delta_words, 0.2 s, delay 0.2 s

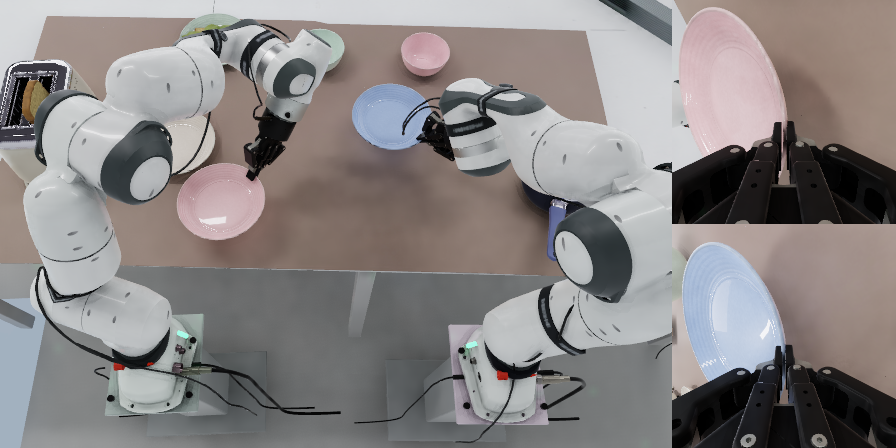R 225 1041 725, -49 74 46, 55 67 -50, 5. L -181 1042 619, -45 74 -50, 50 68 54, 6. Camera 1130, 1 90 43, 100 -1 0

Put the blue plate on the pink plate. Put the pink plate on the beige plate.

R left 1 down 1 away 2 tipaway 0 close 5 L left 36 up 7 away 51 cw 9 close 6
